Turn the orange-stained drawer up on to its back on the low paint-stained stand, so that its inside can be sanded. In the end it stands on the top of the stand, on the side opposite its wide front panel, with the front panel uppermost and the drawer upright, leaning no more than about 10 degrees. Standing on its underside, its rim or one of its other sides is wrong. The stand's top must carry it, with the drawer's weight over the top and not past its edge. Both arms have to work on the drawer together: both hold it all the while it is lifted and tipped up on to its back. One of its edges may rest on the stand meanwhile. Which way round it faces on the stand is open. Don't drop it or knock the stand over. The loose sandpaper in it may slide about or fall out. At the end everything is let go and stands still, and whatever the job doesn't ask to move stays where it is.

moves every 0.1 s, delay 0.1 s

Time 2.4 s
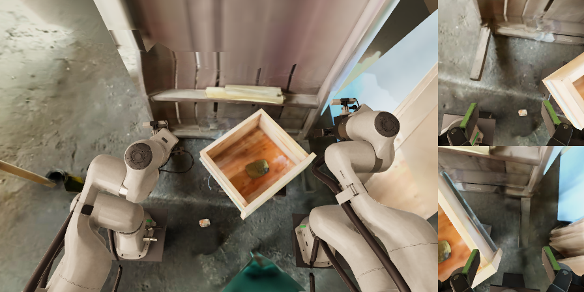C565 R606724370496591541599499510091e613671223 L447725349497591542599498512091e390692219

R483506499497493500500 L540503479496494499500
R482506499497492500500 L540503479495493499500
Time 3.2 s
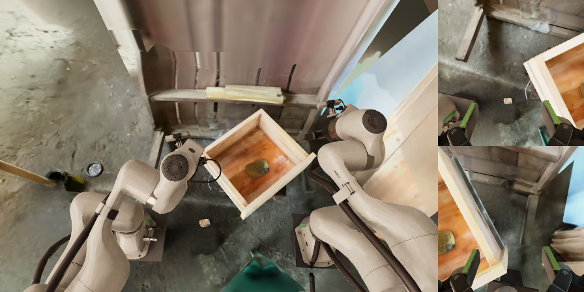C565 R598729369494593536597498522091e617668226 L468729337495593536597496524091e396687221

R483503500496490500495 L539503482495491499495
R482503500495489499495 L541504480494490499495
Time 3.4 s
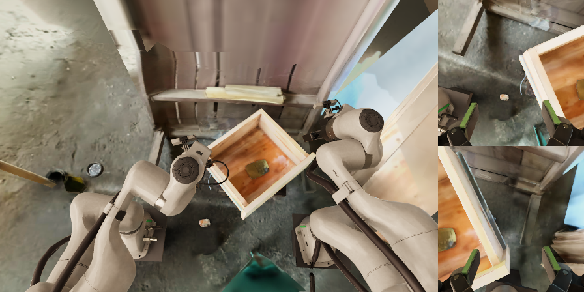C565 R596730369493594534596498526090e618667227 L473730334494594535596496528091e399686222

R481504500495488499500 L546505477493489499495
R484503500495490500500 L539504482494491500500
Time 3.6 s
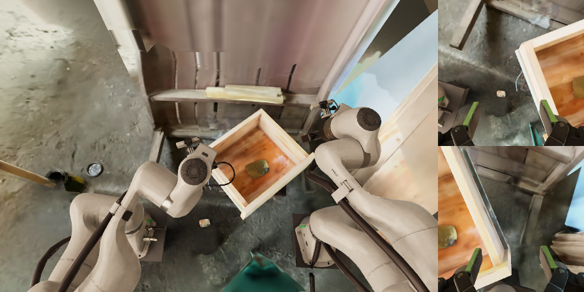C565 R594731369492594532595497531086e619666229 L478731331493594533595496532086e401685222

R483504500495489500500 L540505482494490499500
R483505499494488499500 L542506480493489499500
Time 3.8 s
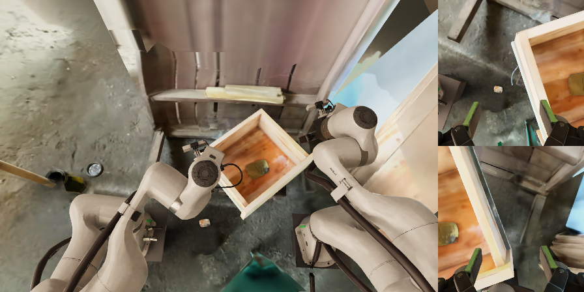C565 R592732369492595530594497535086e620664231 L483732328492595530593497536086e405684223

R481506499493487499500 L546507477493487499500
R484504499494489500500 L539505481494490499500
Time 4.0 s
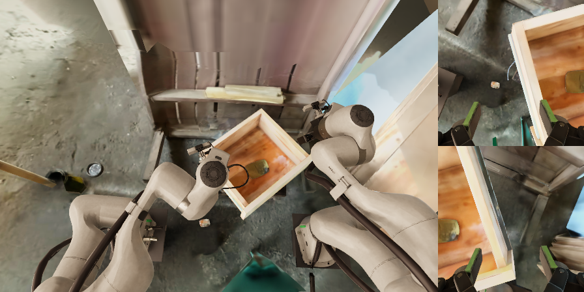C565 R590733369491596528592496540086e620663233 L488733326491596528591497541086e408682225

R484505500494488500493 L540506481494490499492
R483507500494487500493 L541508480493489499492
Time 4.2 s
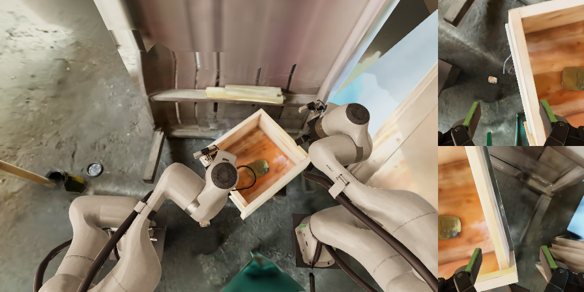C565 R587735369491596526589496545085e621661235 L494735323490596526589497546085e411682226

R483508499493487500494 L542510478493488499494
R484507499494489500500 L538508481494489499500
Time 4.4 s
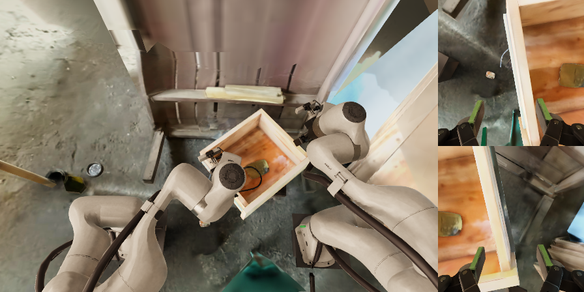C565 R585737369491597523587496550079e621659238 L499737321489597523586498550078e415681227

R486507500494490501500 L534508484494491499500
R488506501495492501500 L529507487495492499500
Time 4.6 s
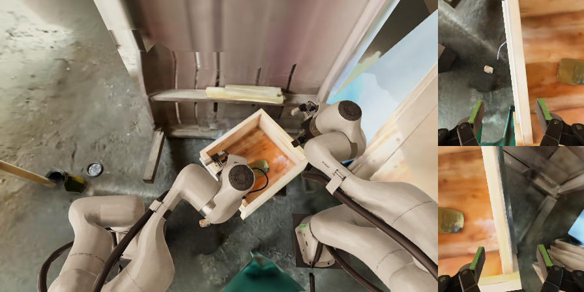C565 R583738368491597521584497554079e622658240 L504738318489597520584498554078e418680228

R489506501496493501500 L525507488495494499500
R490505501497494501500 L522506489496495500500
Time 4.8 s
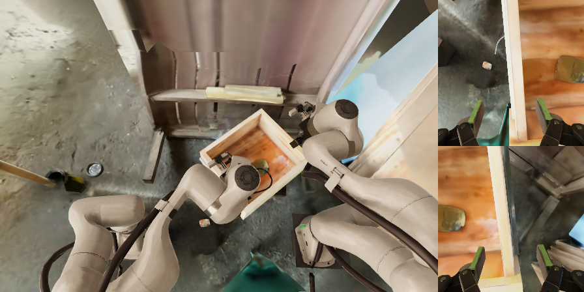C565 R582740368491598518582497557078e622656243 L507740317489598519582499557078e420680229

R492502501498495502500 L518504491496496500500
R492502502498496502493 L515504492497497500493
